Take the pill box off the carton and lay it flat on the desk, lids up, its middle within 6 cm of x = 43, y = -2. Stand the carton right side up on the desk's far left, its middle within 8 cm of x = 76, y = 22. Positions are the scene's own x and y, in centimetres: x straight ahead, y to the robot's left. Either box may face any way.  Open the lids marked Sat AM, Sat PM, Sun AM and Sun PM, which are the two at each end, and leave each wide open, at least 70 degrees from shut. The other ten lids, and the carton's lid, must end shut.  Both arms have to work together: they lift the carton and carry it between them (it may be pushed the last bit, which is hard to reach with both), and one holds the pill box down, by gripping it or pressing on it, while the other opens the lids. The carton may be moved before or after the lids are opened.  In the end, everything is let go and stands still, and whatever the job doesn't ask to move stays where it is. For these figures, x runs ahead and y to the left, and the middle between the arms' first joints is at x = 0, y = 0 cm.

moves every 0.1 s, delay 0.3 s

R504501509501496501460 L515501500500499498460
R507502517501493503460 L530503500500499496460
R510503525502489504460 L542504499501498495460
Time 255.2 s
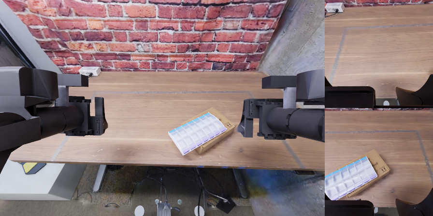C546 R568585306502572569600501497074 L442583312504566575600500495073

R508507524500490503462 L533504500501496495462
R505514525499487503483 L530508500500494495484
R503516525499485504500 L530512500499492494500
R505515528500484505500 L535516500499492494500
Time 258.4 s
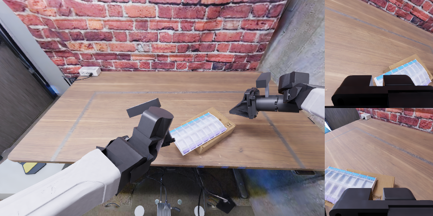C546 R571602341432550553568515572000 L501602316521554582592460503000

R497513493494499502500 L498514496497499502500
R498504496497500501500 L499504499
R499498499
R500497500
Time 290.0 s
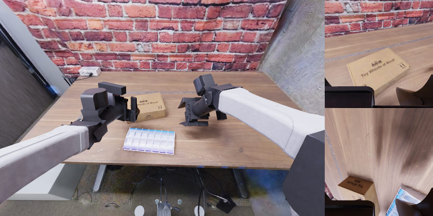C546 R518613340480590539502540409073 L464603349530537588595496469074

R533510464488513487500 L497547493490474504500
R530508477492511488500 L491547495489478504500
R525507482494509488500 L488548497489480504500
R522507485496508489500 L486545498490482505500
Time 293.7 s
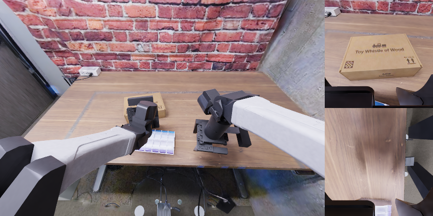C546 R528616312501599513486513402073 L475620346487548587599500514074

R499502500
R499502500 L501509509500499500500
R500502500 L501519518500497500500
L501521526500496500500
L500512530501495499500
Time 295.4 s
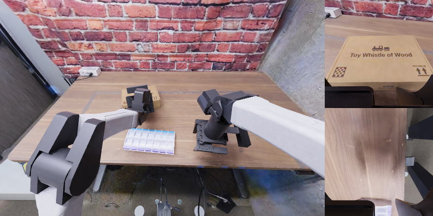C546 R528617313501599513486513402073 L465627377481546587598499521074

L491502526496502501500
L492504523496502501500
L497497503492497496500
L503489484488492491500
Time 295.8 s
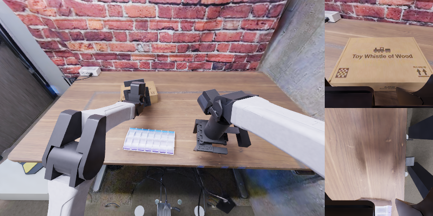C546 R528617313501599513486513402073 L461626389481544588598498522074

L505483471486488486500
L506476463485484483500
L503468458486482483500
L500458457488480482500
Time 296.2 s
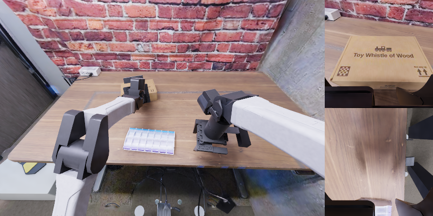C546 R528617313501599513486513402073 L461627388480551583596495526074

L497451457490479482500
L493451457490479482500
L490456454490479482500
L487462451489480481500
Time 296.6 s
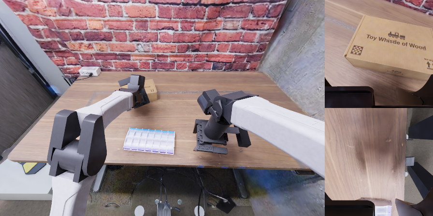C546 R528617313501599513486513402073 L460625377476567570589486544074

L484467449488479481500
L485472447487480480500
L491479444486480479500
L498486442485481479500
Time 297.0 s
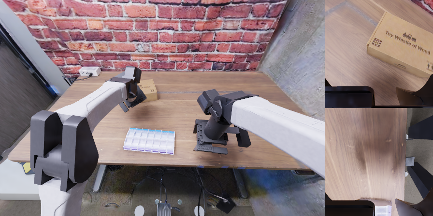C546 R528617313501599513486513402073 L457617367473576559576478562074

L503490442484482479500
L506491443485482479500
L507492444486481478500
L508492444487480478500
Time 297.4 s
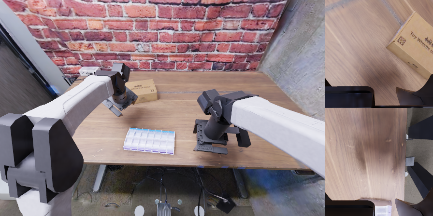C546 R528617313501599513486513402073 L453614354476586545558476578074

L509492448488481479500
L510491455490482481500
L511490462492485483500
L511490469493487486500
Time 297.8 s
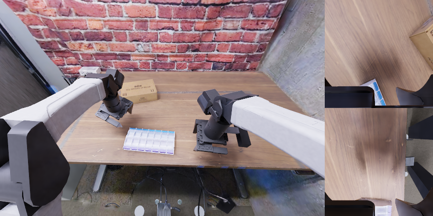C546 R528617313501599513486513402073 L453617340484594529539479590074

L510489474495490488500
L509488478496491489500
L507488479497492490500
L506486482497493491500
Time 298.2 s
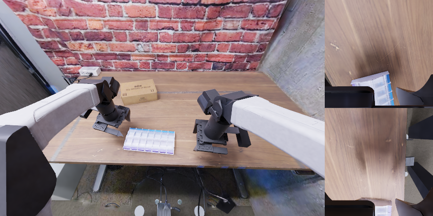C546 R528617313501599513486513402073 L455620332492598520526483595074

L506486484498494492500
L507486485498494492500
L506487484498494493500
L505485487499495494500
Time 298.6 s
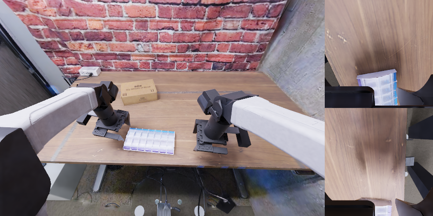C546 R528617313501599513486513402073 L456621328496599516519485597074

L504484490500496495500
L504483493501497495500
L503483493501498496500
L503483493501498496500
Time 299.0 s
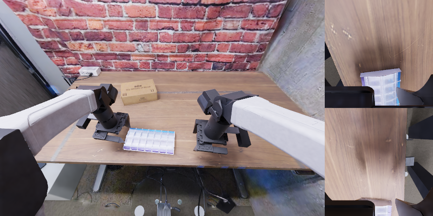C546 R528617313501599513486513402073 L456622325498599513516487598074

L503483494501498496500
L502486494500498497500
L502492494
L501498495
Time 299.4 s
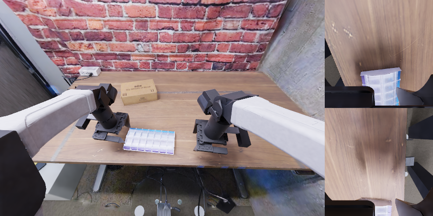C546 R528617313501599513486513402073 L457620325499599515515485598074

L501501497
hold
hold
L500500502
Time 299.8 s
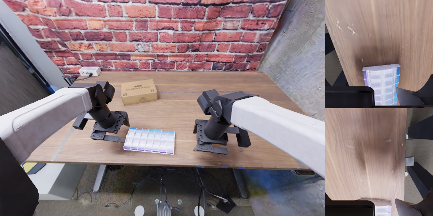C546 R528617312501599513486513402073 L457617323501599514513486598074

L500500503
L500500503
L500500503
L500500503
L500500503
L500501502
hold
L500502501
